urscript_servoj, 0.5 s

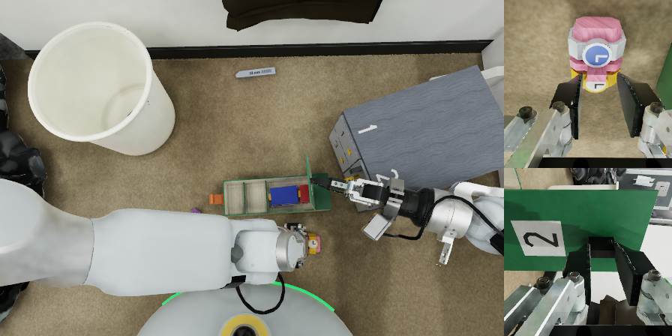R joints -38 46 -36 62 -80 32 53, 402 -76 241, 25 96 -14, -1 14 99, 22. L joints 4 -77 95 -78 123 -27 2, 283 -69 55, 1 -34 -94, 100 1 1, 32. Camera 306 1 860, 19 8 -98, 3 -100 -7
servoj([-0.6587, 0.8004, -0.6357, 1.0773, -1.3888, 0.5603, 0.9270]) # right
rq_move(199) # right
servoj([0.0677, -1.3501, 1.6505, -1.3680, 2.1517, -0.4707, 0.0304]) # left
rq_move(172) # left

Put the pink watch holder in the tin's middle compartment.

rq_move(233) # right
servoj([0.0760, -1.3555, 1.6522, -1.3561, 2.1552, -0.4680, 0.0273]) # left
rq_move(174) # left
